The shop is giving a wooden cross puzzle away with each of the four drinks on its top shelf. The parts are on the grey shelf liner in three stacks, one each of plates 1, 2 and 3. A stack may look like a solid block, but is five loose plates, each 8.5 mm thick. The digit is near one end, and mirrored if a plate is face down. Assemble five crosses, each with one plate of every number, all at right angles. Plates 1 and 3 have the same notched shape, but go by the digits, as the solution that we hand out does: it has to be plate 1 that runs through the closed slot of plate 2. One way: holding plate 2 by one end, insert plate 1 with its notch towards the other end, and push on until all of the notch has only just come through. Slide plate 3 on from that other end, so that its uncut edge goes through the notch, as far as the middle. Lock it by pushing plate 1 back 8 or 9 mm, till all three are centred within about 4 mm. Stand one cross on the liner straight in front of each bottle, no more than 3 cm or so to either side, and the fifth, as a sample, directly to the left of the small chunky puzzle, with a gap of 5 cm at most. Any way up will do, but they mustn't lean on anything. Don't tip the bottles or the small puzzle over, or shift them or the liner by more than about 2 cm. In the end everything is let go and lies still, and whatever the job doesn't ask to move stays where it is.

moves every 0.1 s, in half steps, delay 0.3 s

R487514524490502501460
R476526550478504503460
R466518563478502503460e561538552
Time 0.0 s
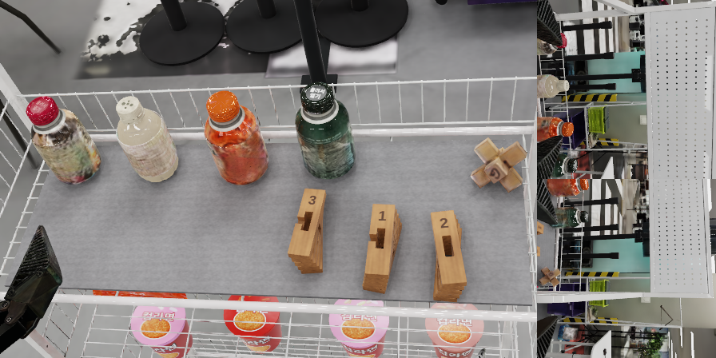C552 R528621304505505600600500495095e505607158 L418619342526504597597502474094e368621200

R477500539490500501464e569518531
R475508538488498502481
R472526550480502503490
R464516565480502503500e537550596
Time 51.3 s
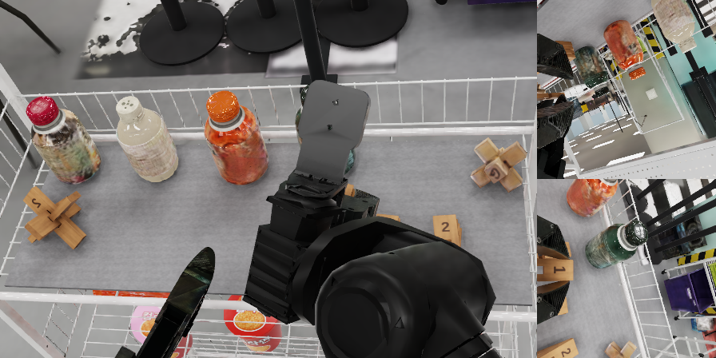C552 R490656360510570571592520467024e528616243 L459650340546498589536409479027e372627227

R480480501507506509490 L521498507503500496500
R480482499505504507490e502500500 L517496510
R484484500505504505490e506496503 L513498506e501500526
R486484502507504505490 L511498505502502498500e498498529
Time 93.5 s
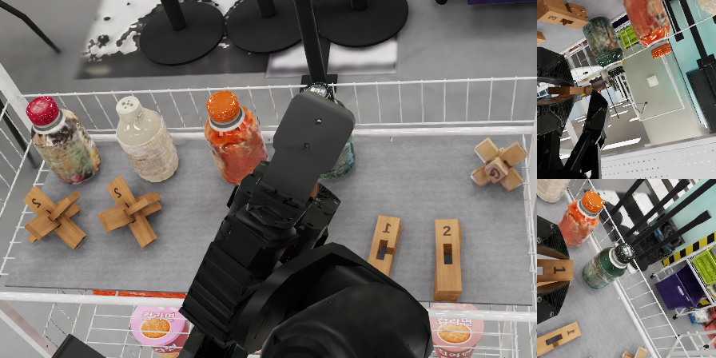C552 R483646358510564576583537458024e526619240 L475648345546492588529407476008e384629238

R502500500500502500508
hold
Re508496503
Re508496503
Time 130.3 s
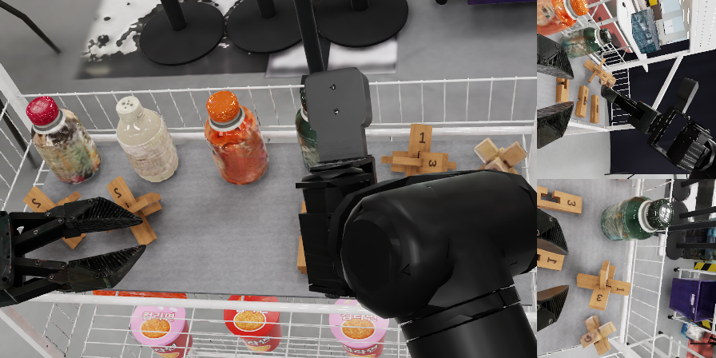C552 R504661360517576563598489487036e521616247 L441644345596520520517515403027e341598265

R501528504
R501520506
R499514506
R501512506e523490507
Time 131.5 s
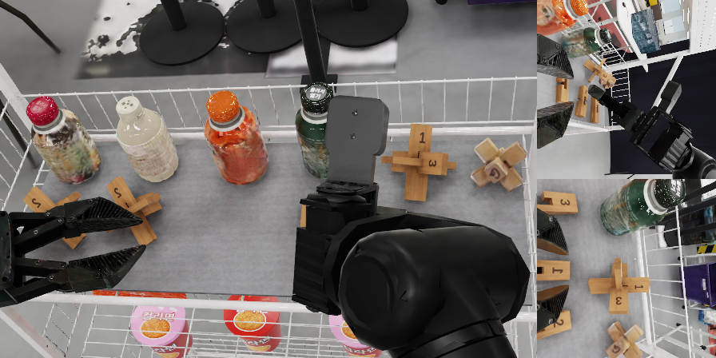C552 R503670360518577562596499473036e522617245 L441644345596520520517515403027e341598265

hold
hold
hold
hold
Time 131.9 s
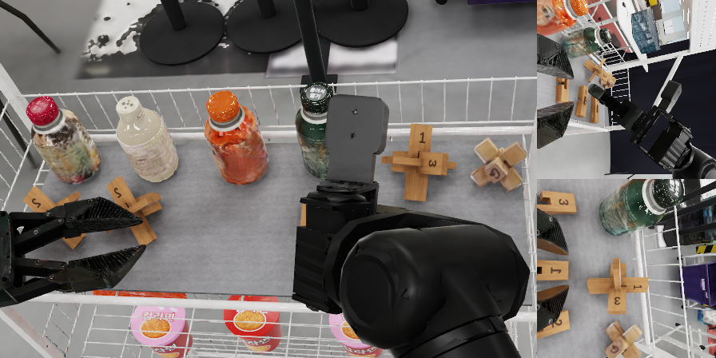C552 R503670361518576562596499473036e523617246 L441644345596520520517515403027e341598265

hold
hold
hold
R500520500500502500500 L510500499515496506500
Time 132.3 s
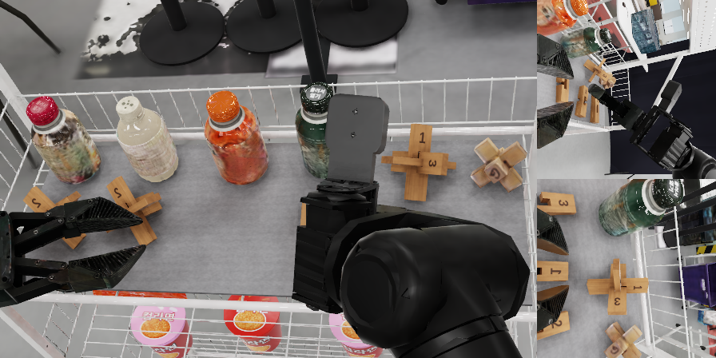C552 R503670361518576562596500473036e523617246 L441644345596520520517515403027e341598265

R500540500 L520502497528492512500
R497544494 L529500488530492514500
R497534494 L529502488530492516500
R497516496500502500464 L529500488530492516500
R497508496500502500464e515494504 L527500488530492514500
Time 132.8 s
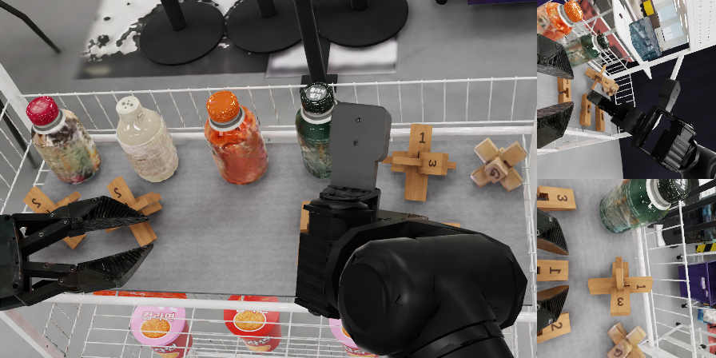C552 R503674361519576562596500472036e523617246 L443645345593523527520529407027e339597264

R496504499500500500473e519490506 L526500486530492514500
R502502500500498498476 L527502488530492514500
R500502498498498500476 L529500488530492514500
R500502498498500500476 L529502488530492516500
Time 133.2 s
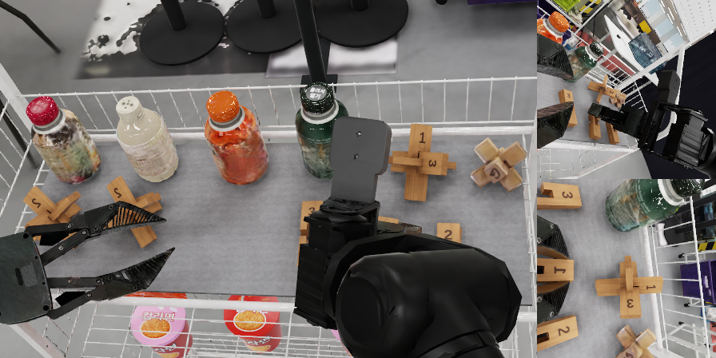C552 R503677361519576562596500471024e524617245 L448645344588526540521553418027e337596262

R500490498 L531502488530492516500
R500478498 L531500488530492514500
R498468502 L529500488530492514500
R499464504e519490506 L529502488530490514500
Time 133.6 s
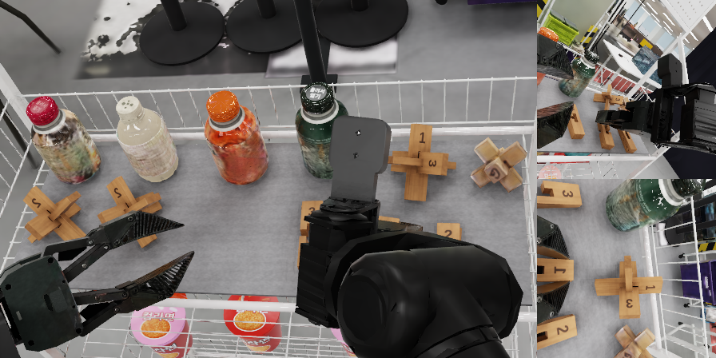C552 R503677361519576562596499471024e525616246 L453646343582526552519573434027e337597261

R497460504504502503490e519490504 L529502488530490514500e525534489
R495458507506502503490 L528504486530492514500
R484460504507504505490 L527504490530490514500
R484462500507508507490 L527504490528490514500
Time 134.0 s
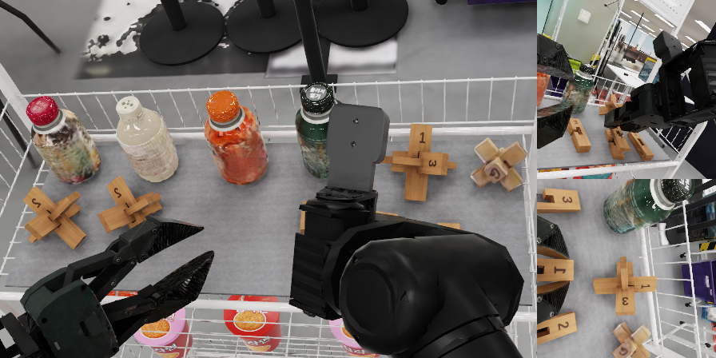C552 R503672360519577561595500470024e526615246 L458646342575521563514588455027e340601260

R478460499509510511490 L529504488528490514500
R476458501512510513490 L525504491530490514500
R474458501512510513490 L523508491530490516500
R474458499511512511490e499504494 L521510493530490516500
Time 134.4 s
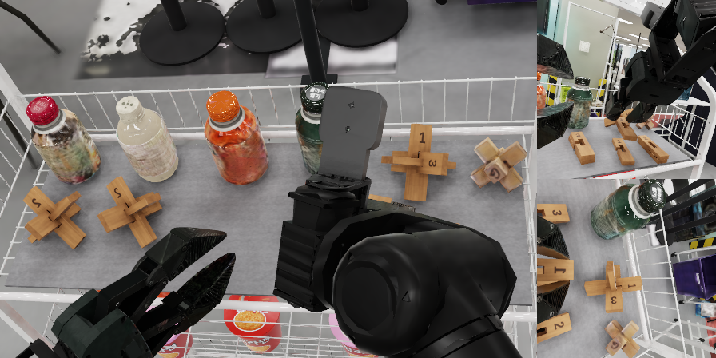C552 R501665360519574564594505466024e526616246 L463645340568513572506597477027e347608259

R476456499511512511490e499502496 L523510493530490516500
R474458499511510511490 L523512493530490516500
R474460499511510511490 L523512493528490516500
R478466499509508509490 L518512496524492515500
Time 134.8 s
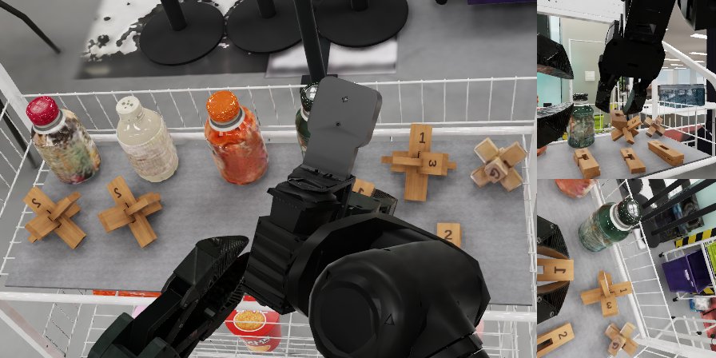C552 R496656361520571568590515458024e524618243 L468645339561502579496600501027e357614259

R484472500507506507490 L514510496518494512500
R488478500505506507490e507496505 L511504507511496507500
R490482499505504505490e511494507 L514500512506496503500
R492482501504502501490 L510498517506498503500
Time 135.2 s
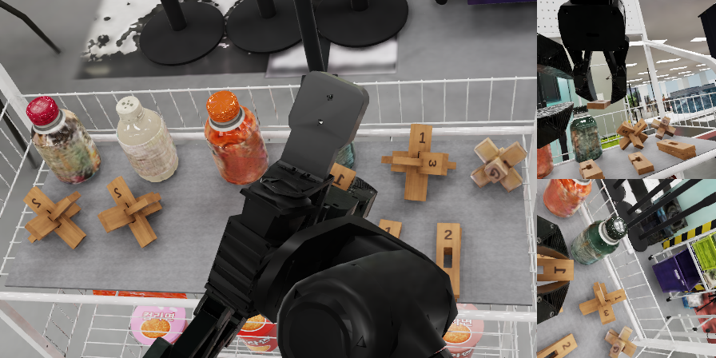C552 R492649360520567572585524454024e522619242 L473646337557492582485597520027e367619258

R490484501504502503490 L510498515504498503500
R490484501 L508498513504498503500
R490488499503502504490 L511498511504498503500
R492488501 L508500513
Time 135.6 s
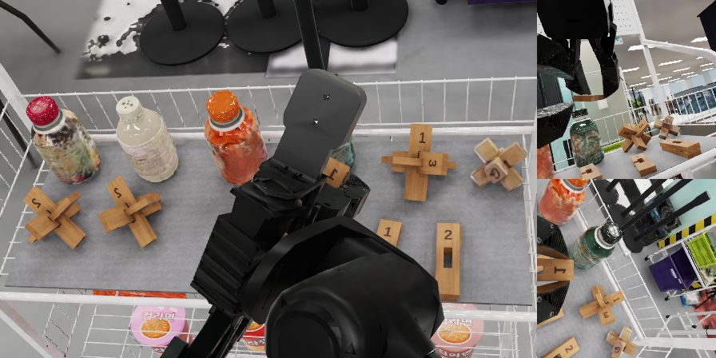C552 R491646360520566573583528452024e522619242 L475646339556490583482595524027e372620259

R494492501e511492507 L505500509
R498494500e515492506 L501500504
R498496502
R496496501
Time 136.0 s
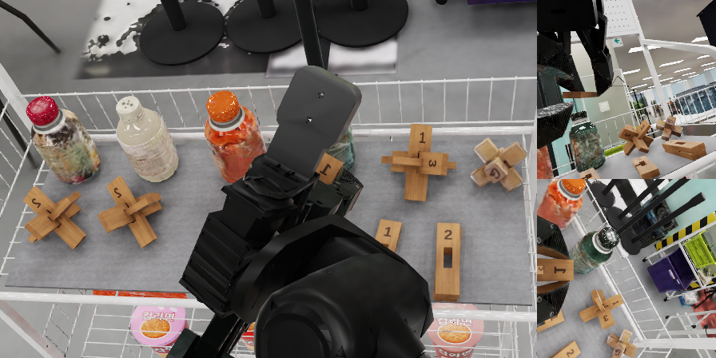C552 R489645360520565573582530451024e521619242 L477646341555488583481595526027e374621260

R498496500
hold
hold
hold
hold
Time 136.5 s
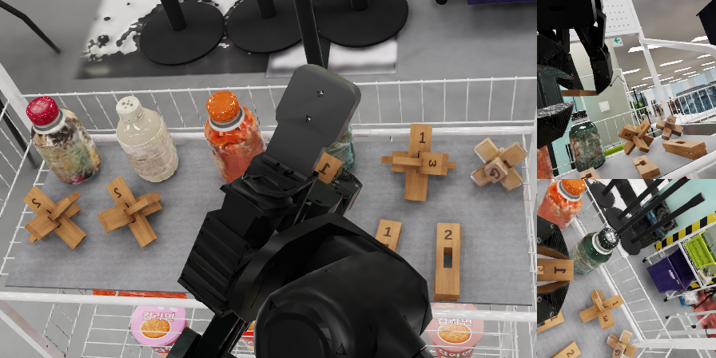C552 R489644360520565573582530451024e523618243 L477646341555489583480595526027e374621260

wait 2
L506500513498500498500
L512498527494500497500
L514494532
L514496530
L508500517500500500473
Re508496503 L501498506500500500473
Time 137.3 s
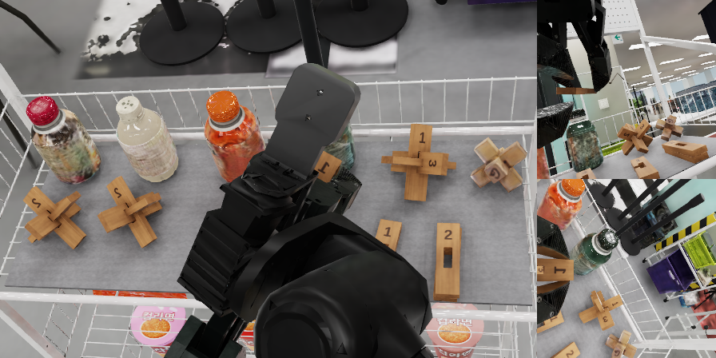C552 R489644360520565573582530451024e523618243 L479646344555490583482595524027e376620261

Re508496503 L500500500500500500481
L500500500500500500493
L500500500500500500493
L500500500500500500493
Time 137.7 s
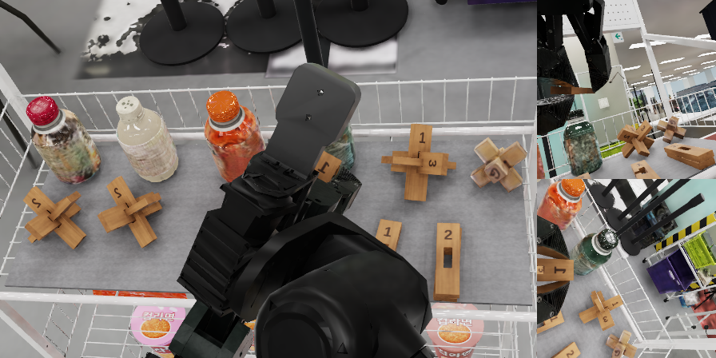C552 R489644360520565573582530451024e524618243 L480645347555490583482595523008e377620262

R500502500500502500518
R500502500500502500518
R500502500500500500516
R500500500500500500508
hold
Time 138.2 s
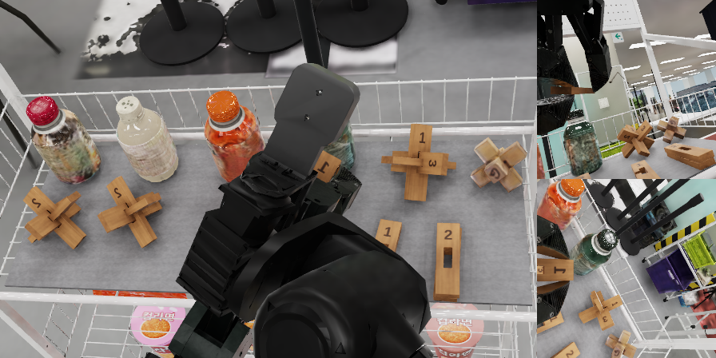C552 R489644360520565573582530451029e524618243 L480645347555490583482595523008e377620262

hold
hold
hold
R497482480500500500493
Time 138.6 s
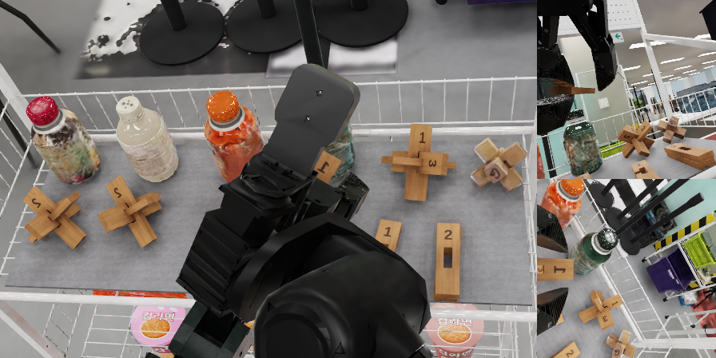C552 R489644360520565573582530451041e524618243 L480645347555490583482595523008e377620262

R495464458502498498493
R516476450503490492495 L486496500503512496493
R540500448502482486500 L471490498505526491493
R541510458500486486500 L466492504505520493493
R540518467500486486500 L474486501505520493493
R546528470500482484500 L477488497505526491493
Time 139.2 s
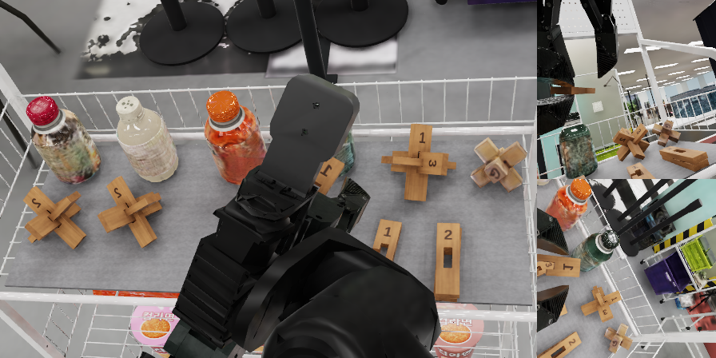C552 R491640353520563575585527455036e529618239 L479645346560488579485596525008e374619263

R554532469500484482500 L467488506505522493493
R550536483502484484500 L470488504505522493493
R550546495500484484500 L470490502505524491493
R554556497498484484500 L467492506505522491493
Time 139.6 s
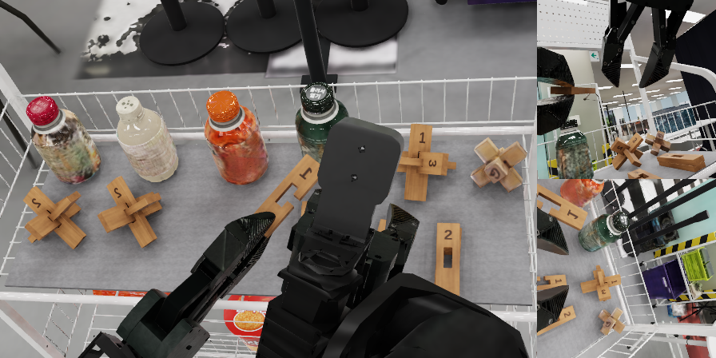C552 R500644346518561577592517465036e542614231 L473643346572482567495595531008e363614266

R549558502500486486500e521488477 L468492504505522493493
R545558504498488486500e512496482 L468494504505522493493
R539554503496490488500 L471494506505518495493
R535536505499494492500 L478498505504512497493
